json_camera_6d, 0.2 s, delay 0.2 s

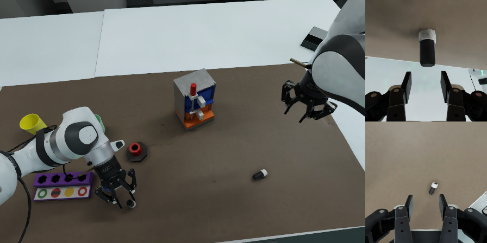R 338 -21 612, 2 56 83, 72 57 -40, 44. L -190 273 695, 39 89 22, 86 -44 25, 44. Camera 810, 0 -51 -86
{"right": {"position": [0.338, -0.021, 0.612], "rotation": [0.696, -0.601, 0.394, 0.718, 0.566, -0.405], "gripper": 0.044}, "left": {"position": [-0.190, 0.273, 0.695], "rotation": [-0.323, -0.094, 0.942, 0.860, -0.443, 0.251], "gripper": 0.044}}

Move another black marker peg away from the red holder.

{"right": {"position": [0.338, -0.021, 0.612], "rotation": [0.695, -0.602, 0.393, 0.718, 0.566, -0.405], "gripper": 0.044}, "left": {"position": [-0.188, 0.284, 0.717], "rotation": [-0.316, -0.086, 0.945, 0.863, -0.439, 0.249], "gripper": 0.043}}
